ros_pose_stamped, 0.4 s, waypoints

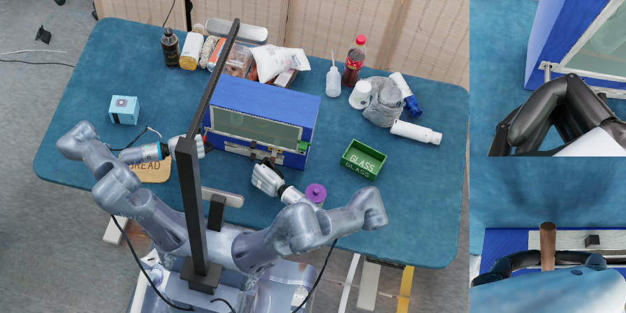R 368 -81 56, 77 1 -63, 0 100 1, 16, tips -1 96 113, -14 113 143, -20 78 90, -37 80 83, -54 81 72. L 372 144 116, 67 -23 -71, -1 -95 30, 16, tips -1 97 117, 18 112 147, 19 79 82, 36 83 73, 54 83 67. Camera -562 -215 1787, 47 13 -87, 26 -96 0
right_pose: {position: {x: 0.3682, y: -0.0812, z: 0.0561}, orientation: {x: 0.004, y: 0.904, z: 0.005, w: 0.428}}
right_gripper: {position: 0.0159}
right_thumb: {thumb_x: -0.0010, thumb_y: 0.0960, thumb_z: 0.1128}
right_index: {index_x: -0.0142, index_y: 0.1133, index_z: 0.1433}
right_middle: {middle_x: -0.0195, middle_y: 0.0778, middle_z: 0.0903}
right_ring: {ring_x: -0.0375, ring_y: 0.0797, ring_z: 0.0826}
right_little: {little_x: -0.0544, little_y: 0.0810, little_z: 0.0720}
left_pose: {position: {x: 0.3722, y: 0.1442, z: 0.1163}, orientation: {x: 0.923, y: 0.050, z: 0.352, w: 0.146}}
left_gripper: {position: 0.0163}
left_thumb: {thumb_x: -0.0013, thumb_y: 0.0969, thumb_z: 0.1171}
left_index: {index_x: 0.0183, index_y: 0.1123, index_z: 0.1470}
left_middle: {middle_x: 0.0188, middle_y: 0.0792, middle_z: 0.0823}
left_ring: {ring_x: 0.0358, ring_y: 0.0832, ring_z: 0.0733}
left_little: {little_x: 0.0543, little_y: 0.0834, little_z: 0.0670}

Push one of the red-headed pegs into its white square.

right_pose: {position: {x: 0.3682, y: -0.0812, z: 0.0562}, orientation: {x: 0.003, y: 0.904, z: 0.005, w: 0.428}}
right_gripper: {position: 0.0000}
right_thumb: {thumb_x: -0.0010, thumb_y: 0.0959, thumb_z: 0.1131}
right_index: {index_x: -0.0141, index_y: 0.1126, index_z: 0.1430}
left_pose: {position: {x: 0.3755, y: 0.1443, z: 0.1160}, orientation: {x: 0.923, y: 0.052, z: 0.354, w: 0.145}}
left_gripper: {position: 0.0000}
left_thumb: {thumb_x: -0.0013, thumb_y: 0.0968, thumb_z: 0.1173}
left_index: {index_x: 0.0183, index_y: 0.1121, index_z: 0.1469}
